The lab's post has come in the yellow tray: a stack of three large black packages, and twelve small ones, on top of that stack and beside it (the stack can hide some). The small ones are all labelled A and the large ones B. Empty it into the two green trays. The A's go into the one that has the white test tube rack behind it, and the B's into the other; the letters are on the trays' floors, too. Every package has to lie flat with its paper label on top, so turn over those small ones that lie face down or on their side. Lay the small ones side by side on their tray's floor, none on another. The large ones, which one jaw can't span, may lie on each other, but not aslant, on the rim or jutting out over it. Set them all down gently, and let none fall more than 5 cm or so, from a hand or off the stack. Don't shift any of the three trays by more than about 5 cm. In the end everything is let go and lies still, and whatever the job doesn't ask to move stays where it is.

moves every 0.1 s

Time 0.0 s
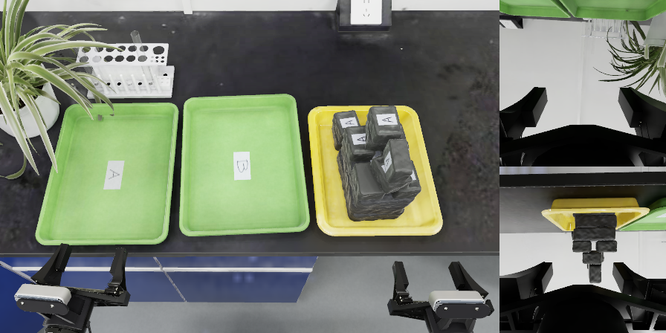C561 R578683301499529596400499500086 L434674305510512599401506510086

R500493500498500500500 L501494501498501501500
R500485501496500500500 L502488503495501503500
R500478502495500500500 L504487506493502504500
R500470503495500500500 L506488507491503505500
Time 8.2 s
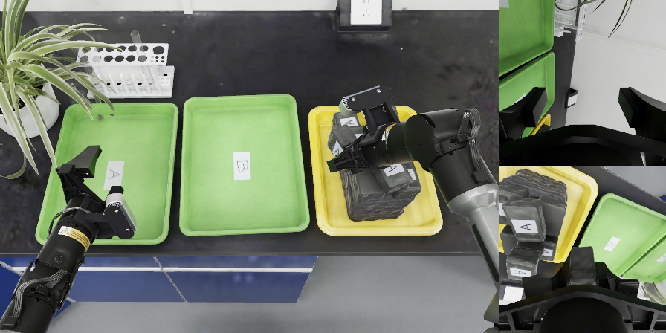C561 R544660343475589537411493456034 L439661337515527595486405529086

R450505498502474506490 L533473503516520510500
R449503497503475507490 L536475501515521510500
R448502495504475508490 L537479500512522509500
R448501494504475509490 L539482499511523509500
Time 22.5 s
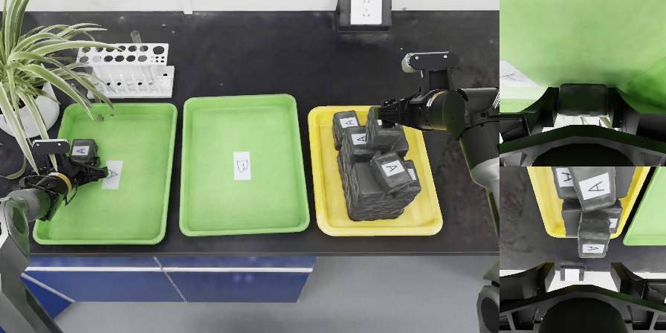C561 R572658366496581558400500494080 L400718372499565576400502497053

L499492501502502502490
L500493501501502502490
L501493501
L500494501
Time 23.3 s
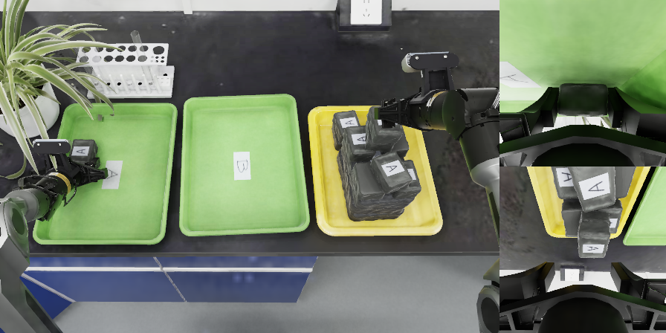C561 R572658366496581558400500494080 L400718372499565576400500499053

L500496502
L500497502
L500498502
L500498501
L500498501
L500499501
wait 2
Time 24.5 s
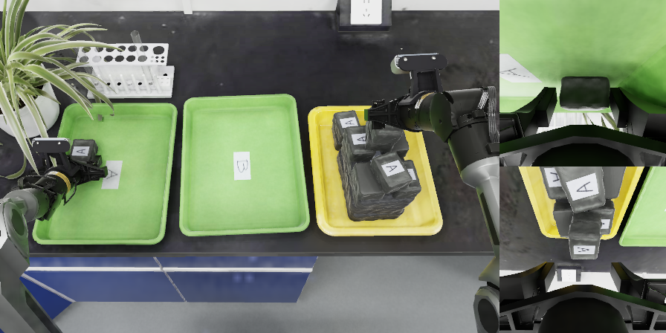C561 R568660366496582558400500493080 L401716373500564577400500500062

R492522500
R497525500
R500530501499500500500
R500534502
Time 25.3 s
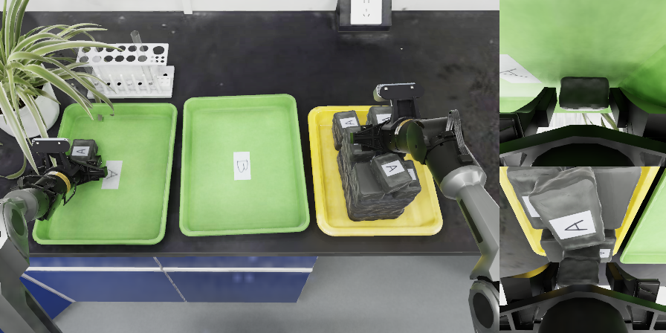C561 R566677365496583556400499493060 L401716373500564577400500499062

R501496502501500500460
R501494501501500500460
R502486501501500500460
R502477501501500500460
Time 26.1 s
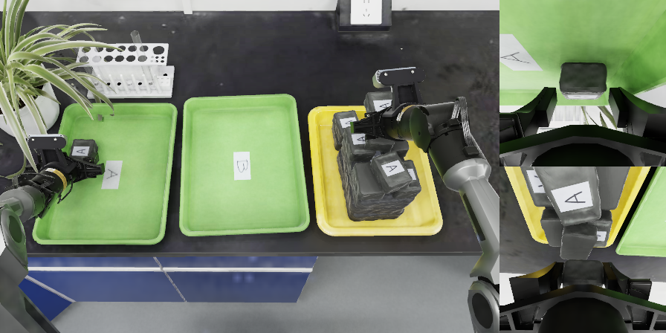C561 R563668368495581558401503486053 L400711372499564577400500499062

R472492509505480488490 L518481494501509502500
R470496509505479488490 L531489492502516504500
R470496511507479488490 L541496491503521506500
R470493512509479488490 L548499491503525506500
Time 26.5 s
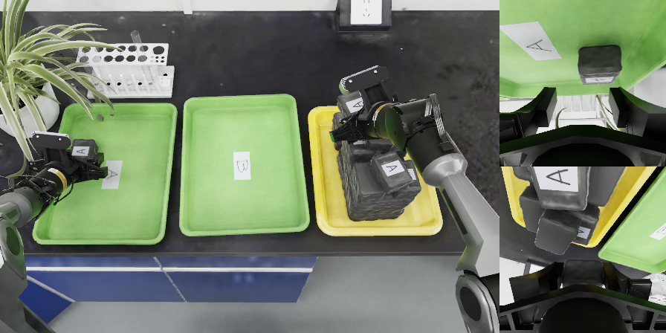C561 R553670370490581558408515463053 L408706369508563578401496514062

R469492512510479488490 L550498492505526507523
R468492511510479488490 L550498492506526506523
R467491510510479489490 L550496492508525506512
R467491509510479489490 L549494493508524506500
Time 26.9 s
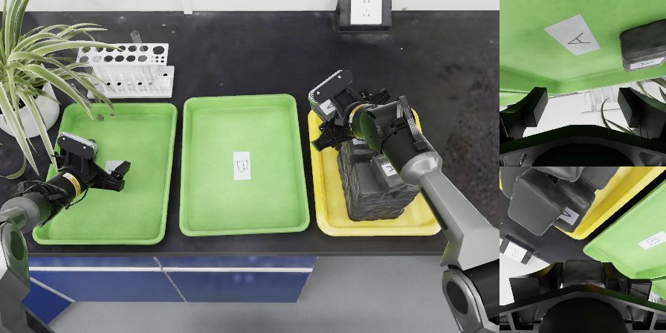C561 R543672372487579560420527446053 L420705367523559577408488537084

R466490508511479489490 L548492493510524506500
R465490507511479489490 L547490494511523505500
R464490506512479489490 L547488494512523505500
R464489505512479490490 L547486495512523504500
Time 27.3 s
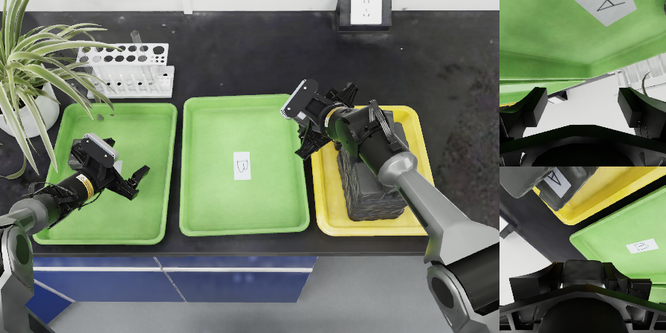C561 R532674373481577561439540431053 L433701366538552576421476556084

R464488504512480490490 L545484495513522504500
R464488503513480490490 L544482496514521504500
R463487502513480490490 L542480497515521504500
R463487501513480491490 L542478498516520503500
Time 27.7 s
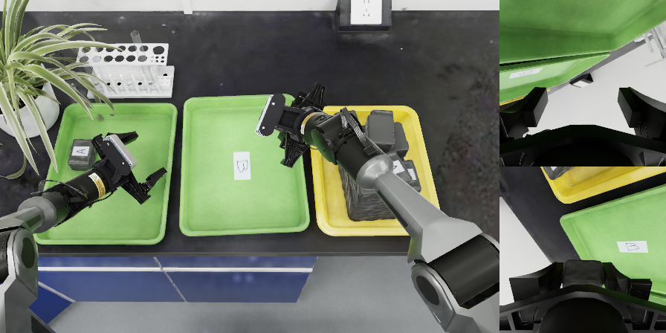C561 R518677373475574562465553423053 L447695365555544571440461570084

R462486500514479491490 L540475499517520502500
R462486499514480491490 L539473499518519502500
R461485497515480492490 L539472498518519502500
R461485496515480492490 L538473497519518501500
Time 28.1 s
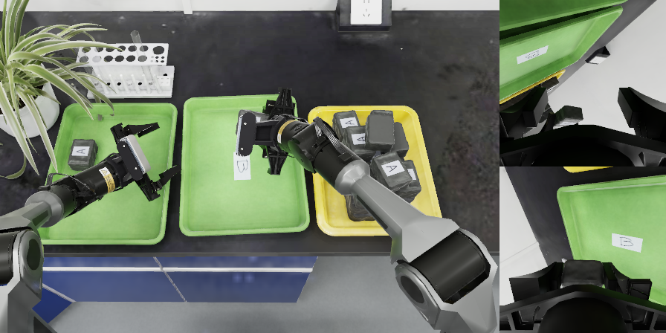C561 R506680371469572562491563423053 L459687364567535565458445572084

R463484496514481493490 L535474497518517500500
R468483496513483494490 L531477497516514499500
R473481497512486496490 L526482497513512499500
R483479500510492499490 L518489498508507498500
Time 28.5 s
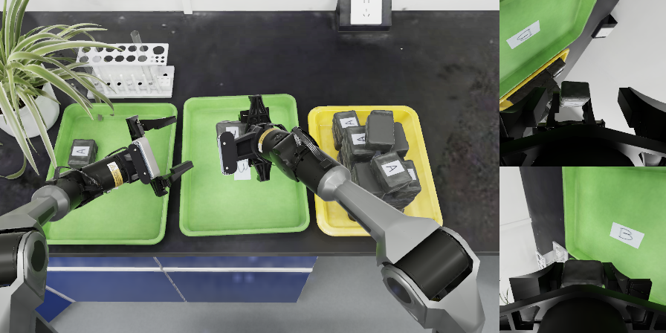C561 R496682369463570561511569428053 L467680363577526559472432567085

R486478500509493500490 L514493499506506497500
R487478500508494500490 L513495500505505497500
R487478500508494500490 L513495500505505497500
R487478500508494501490 L512497500504504497500
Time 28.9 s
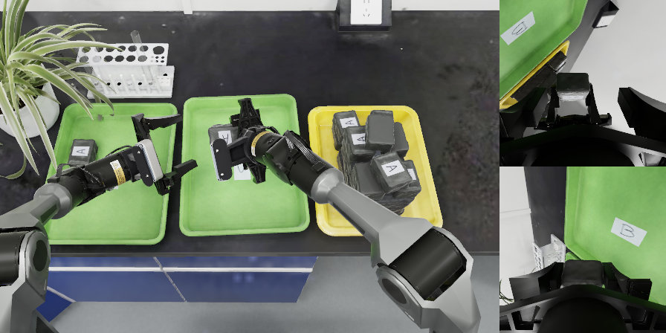C561 R493682368462569561518571432053 L470678362580523556477427564085

R488478500508495501490 L511498500504504496500
R489477501508495501490 L511498500503503496500
R489477500508495502490 L511498500503503496500
R490477501507496502490 L510498501503503496500
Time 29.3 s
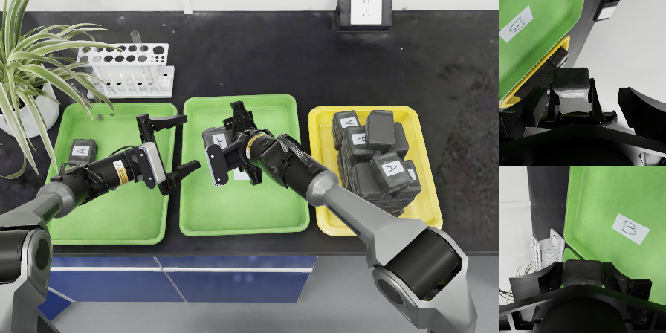C561 R490683367460568561524572435053 L472677362582522553480424562085

R493477502506497503490 L508499502502502496500
R495477502505499503490 L506499502500501495500
R497476503505499504490 L505500502499500495500
R497476503505500504490 L505500502499500495500
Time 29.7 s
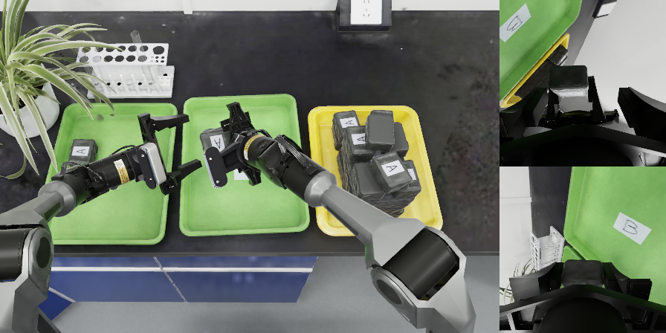C561 R489683366459568561526572436053 L473677361583521552481423561085

R497476503505500504490 L505500502499500495500
R497476503505500504490 L503499502499499496500
R498478502504500504490 L501498502
R499482501503500503490
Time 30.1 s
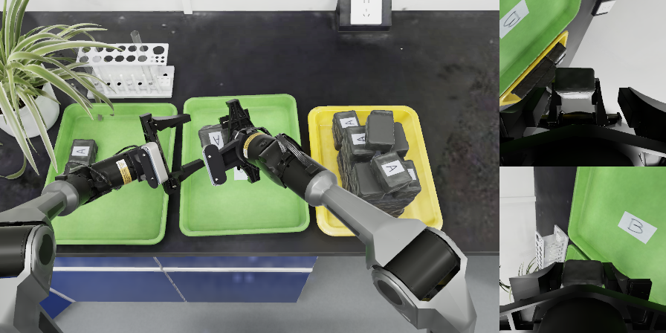C561 R489680367458566562525574438053 L473677362583518553478424561085

R500487500502500502490
R500493500
R500498500
hold
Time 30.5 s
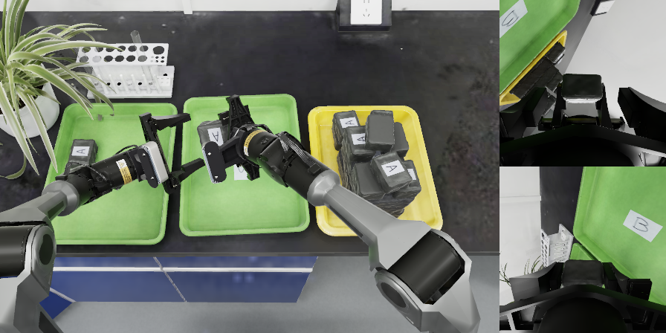C561 R488678367457564563524576439053 L474677362583518553477424561085

hold
L506502501501502499500
L511503503501503498500
L510502503502503498500
L509499505
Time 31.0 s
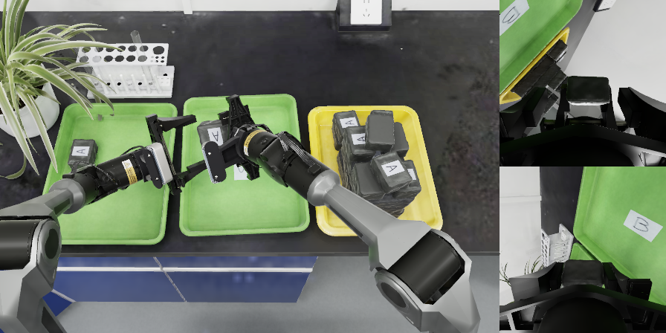C561 R488677367457564563524576439053 L476679362585517551478425562085

L508498506
L509498507
L508498507
L506499507
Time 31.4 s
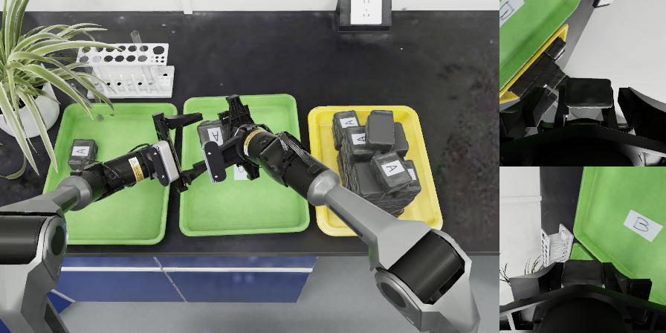C561 R488677367457564563524576439053 L479679364585515550477425562085

L505499507
L505500507
L503499505500499501460
L501499504500499501460
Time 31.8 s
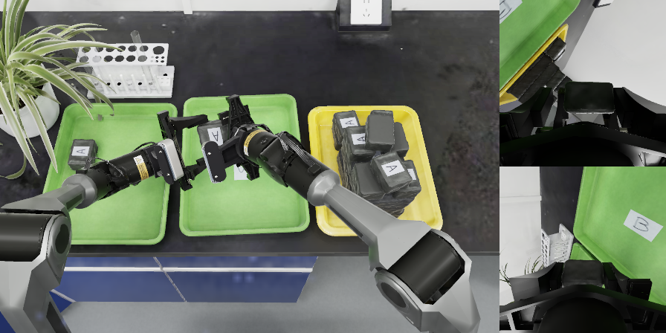C561 R488678367457565563524575439053 L481679365585515550477425561062

L499498503501499501460
R500498501 L500501500500500501460
R500498501 L500501500500500501460
R500498501 L500501500500500501460
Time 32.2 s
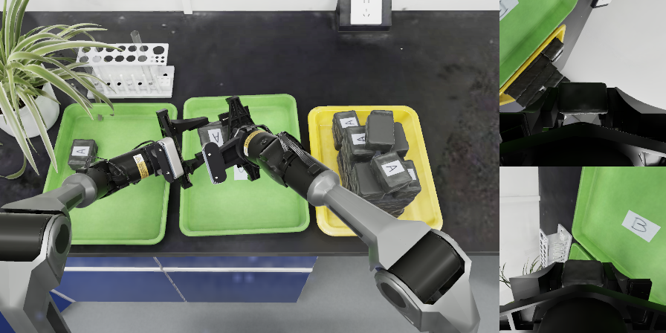C561 R489678367458565563524575439053 L481678366585514551476424561053

L500501500
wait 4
R500499501501500501520
R500499501501500501520
R500499500500500500516
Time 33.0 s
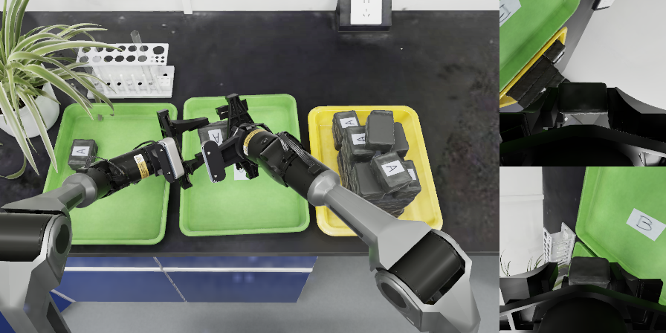C561 R488677368456563564523577440071 L481679366585516551477424561053

R502504499 L500498500
R507498492 L492497496
R511493486 L485496492499500499490
R520488483497503500500 L472500495494494499490
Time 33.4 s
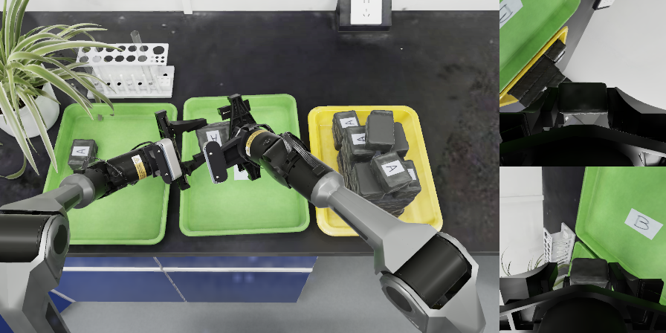C561 R489675366456563564523576440072 L480679365585516550478424562053

R528485483495506502500 L461505499489489498490
R535492490491512505500 L457509503485485498490
R540502496487516507500 L457510506484483497490
R541512500484518507509 L458509506484482496490
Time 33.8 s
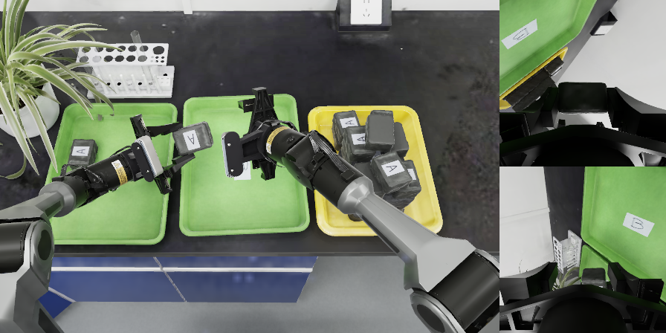C561 R499666363459563566507575434074 L466683365576525560467435569053

R541516500484518508509 L458509506484481495490
R540516499484519508505 L458510505484481495490
R538516499484519508500 L458510504485480494490
R537517498484519509500 L457510502485480494490
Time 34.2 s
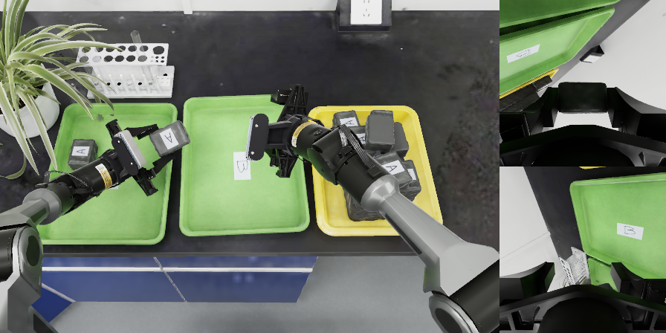C561 R512666364465566566483565426080 L454687367564534569450449570053

R537518497484518509500 L457510501486479493490
R536518495484518509500 L457509500486479493490
R535518494484518509500 L457509498487479493490
R534519492484519509500 L457510496487479493490
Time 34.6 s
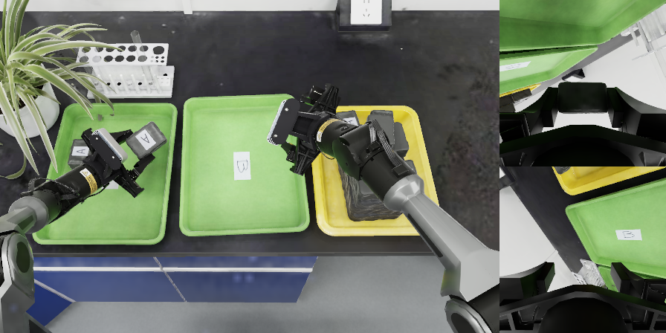C561 R523665364470569566460553425080 L441691366550542576433463564053

R534519491484519510500 L457510494488479493490
R533520490483519510500 L458511492488478493490
R532520490484519510500 L458511490488478492490
R531521488484519510500 L458511488489478492490
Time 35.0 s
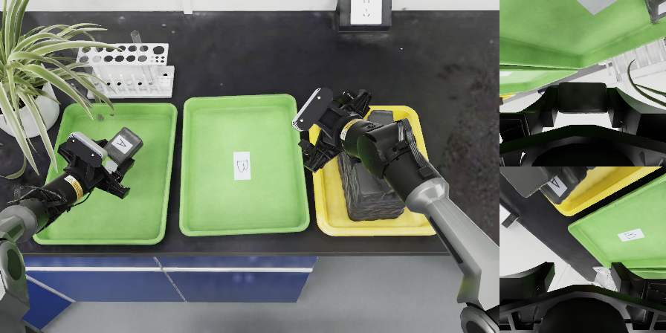C561 R534665363474572564437538432080 L428695364535550580417477551053

R530522487484518510500 L458511487489478492490
R529522486483518511500 L459512485489478493490
R528522486483518511500 L459512483490478493490
R527522485483519511500 L460513481490478493490
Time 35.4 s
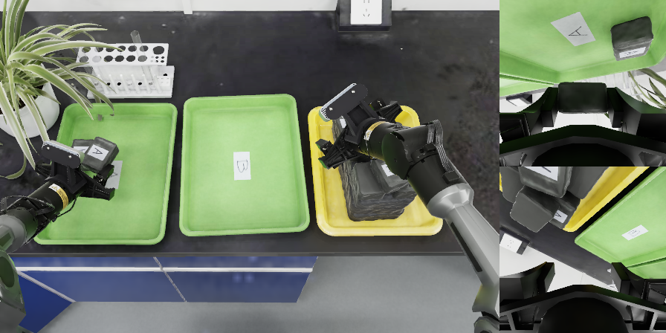C561 R544664360477575562420521445080 L416698359520557580406489531053

R526523484484519511500 L460514480490478493490
R525523482484518511500 L461516478491477493490
R524524482484518512500 L462517475491477493490
R515523486486512508500 L471523479493482495490
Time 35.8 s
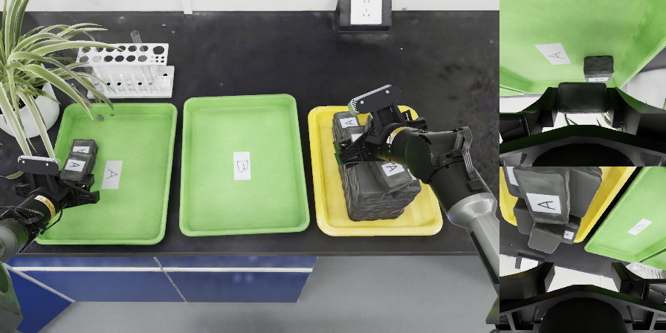C561 R552664356479577561408505462080 L405702353505563578400499508053

R507523490488506503500 L479526484494488497490
R501523493490501500500 L489529493496494499490
R499523494491500499500 L496532499497499501490
R500522494492499499500 L498526507
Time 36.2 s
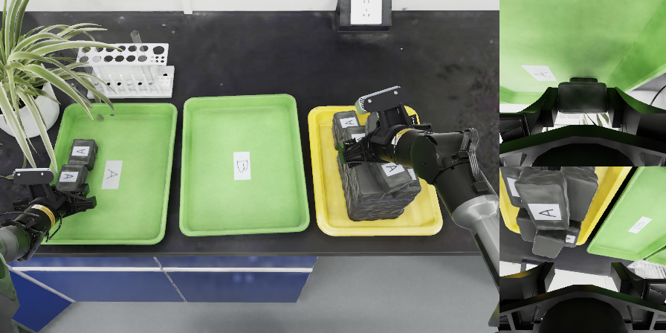C561 R553665355480578560406502466080 L401711350500566575400502498053

R499522494492499499500 L499518513501502502490
R499520495493499499500 L501509520501503502490
R499516497494499499500 L501502527502503502490
R500511499496499499500 L501499531502503502490
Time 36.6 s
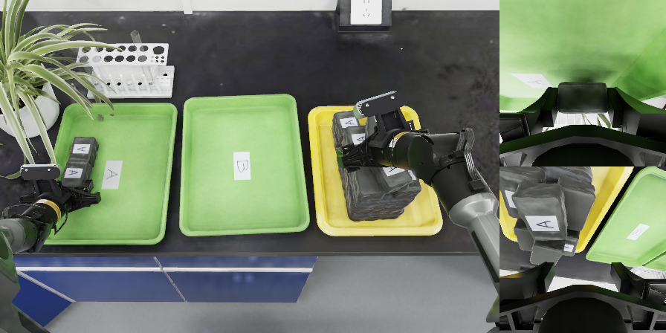C561 R553669354480581555406500465080 L401714356500566576400501499053

R500506499 L500500530
L500501521
L500500518
L500500517
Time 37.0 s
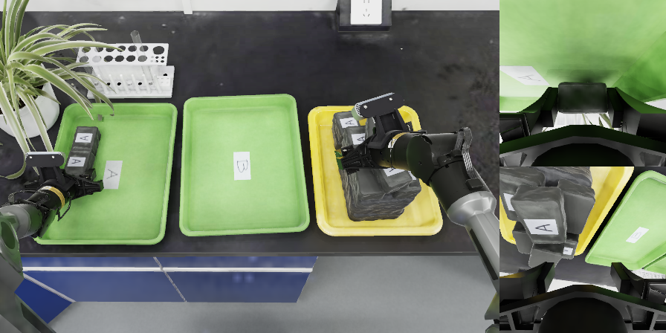C561 R553670354480582554406500465080 L401715363500565576400501499053

L500499518
L501499514
L501499511
L501499510
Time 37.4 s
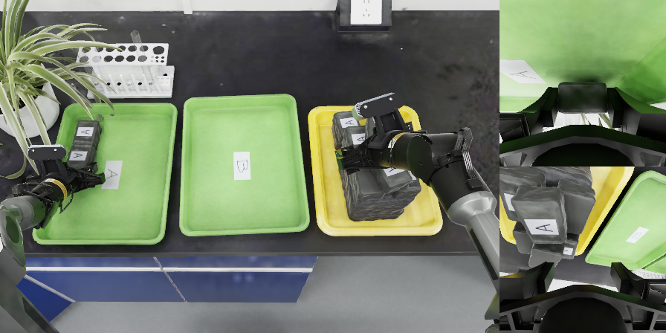C561 R553670354480582554406500465080 L401716367499566575400502498053

L500498511
L500498511
L500497508500503502490
L501498508500503502490
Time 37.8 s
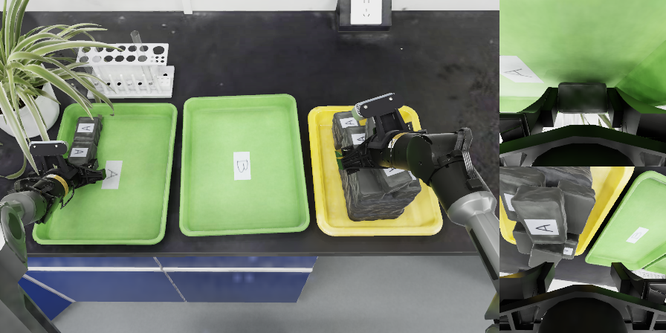C561 R553670354480582554406500465080 L400716370499566575400502498053

L501499508500503502490
L501498507501503502490
L501497505501503502490
L500497503501503502490
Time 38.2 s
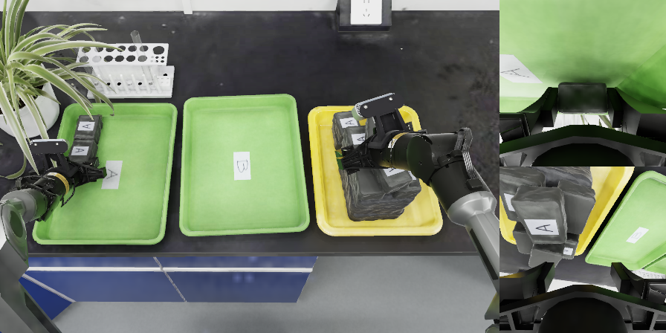C561 R553670354480582554406500465080 L400716371500566575400502498053

L501497503501503502490
L501496503501503502490
L501496502501503502490
L500497502501502502490
L500497502
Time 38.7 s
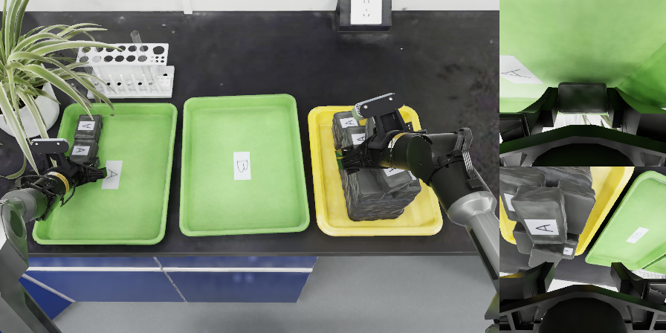C561 R553670354480582554406500465080 L401716371500566575400501499053

L500497502
L500497501
L500498501
L500498501
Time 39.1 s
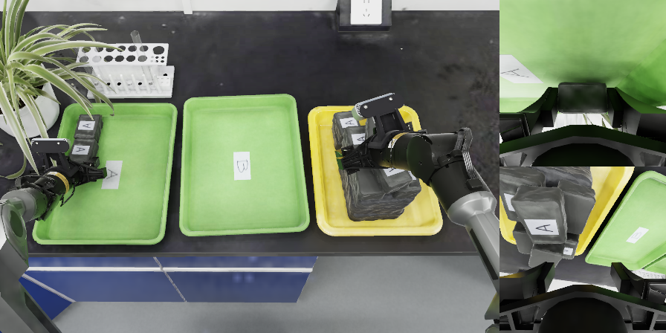C561 R553670354480582554406500465080 L401716372500566575400500500053

hold
R509499496 L500498500500500500514
R519498492499501500500 L500498500500500500510
R526496488 L500498500500500500507
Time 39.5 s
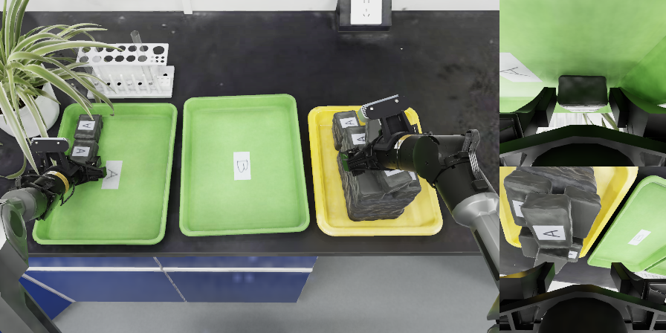C561 R557671352480582553406500466080 L401716372500565576400500500063

R528493485
R530494481
R532496478501499499500
R525512481
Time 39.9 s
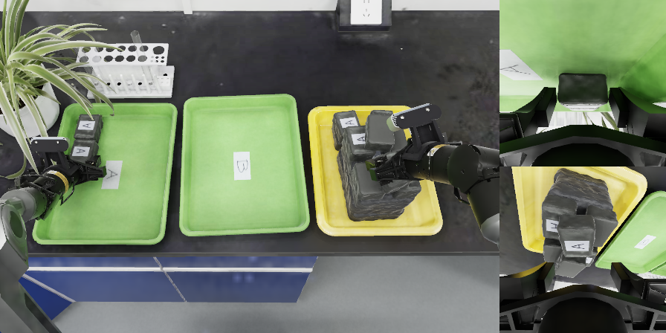C561 R568669347481582554406501466080 L401715372500565576400500500063

R517526485499499500500
R507534493
R502534499
R500529502
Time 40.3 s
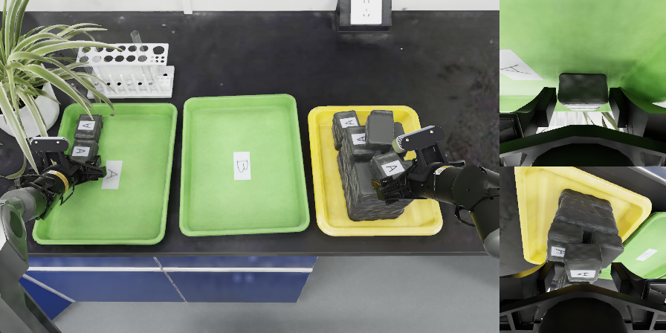C561 R571679343481583553406501465080 L401715372501565576400500501063

R499526503
R499517503500500501460
R499509503500500501460
R499502503500500501460
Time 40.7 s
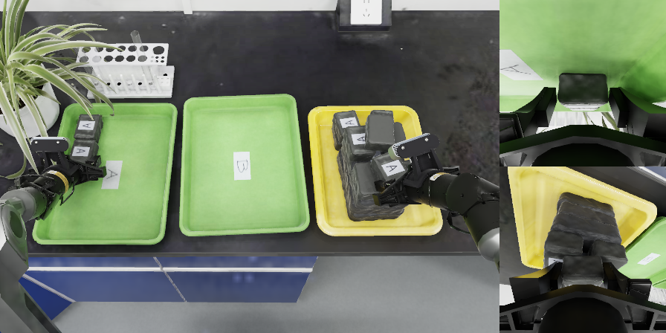C561 R571684343480582554407501464053 L401715372501565576400500500063

R499499503500501501460
R499491502500501501460
R499482502500501501460
R498471502500500501490
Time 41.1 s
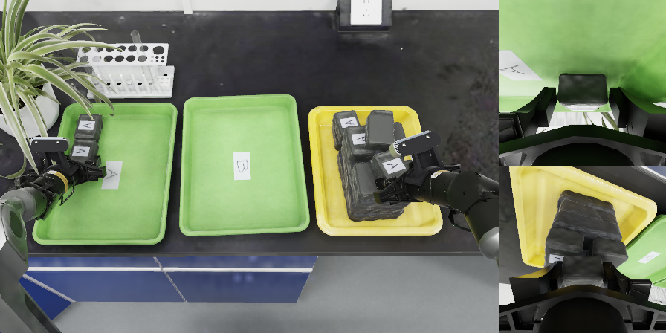C561 R571681344480582554406501465053 L401715372500565576400500500063

R496463502501499500490
R490457503505494497490 L500493499
R484455504508489495490 L500485498
R479459504511485492490 L500479497
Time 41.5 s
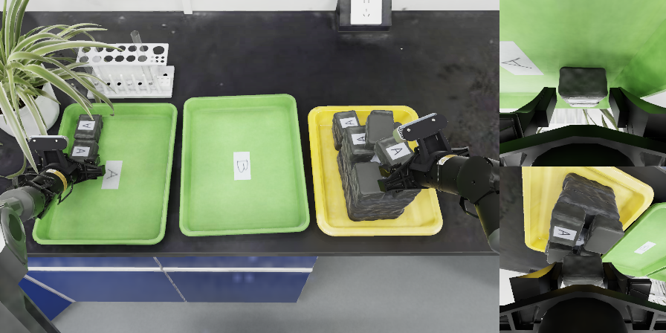C561 R569669346480580557409506459053 L401712372500565576400500500063

R475464505513482491490 L501477496
R475470505513483491490 L510474495502504502500
R476473505513483491490 L519472494504508504500
R481477506511487493490 L521478494504509504500
